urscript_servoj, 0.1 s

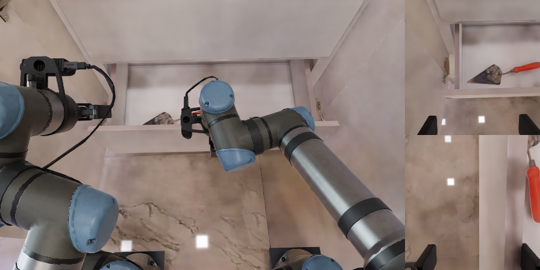R joints 107 -91 119 -123 -93 -73, 409 1 332, 11 1 -99, 99 0 11, 87. L joints 71 -126 111 -101 -81 -17, 373 302 596, 47 -2 -88, -2 -100 1, 88. Camera 67 40 1170, 39 0 -92, -3 -100 -1
servoj([1.8667, -1.5835, 2.0735, -2.1461, -1.6179, -1.2785]) # right
rq_move(0) # right
servoj([1.2317, -2.1993, 1.9455, -1.7598, -1.4187, -0.2948]) # left
rq_move(0) # left

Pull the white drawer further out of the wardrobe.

servoj([1.8657, -1.5886, 2.0394, -2.1059, -1.6177, -1.2802]) # right
rq_move(1) # right
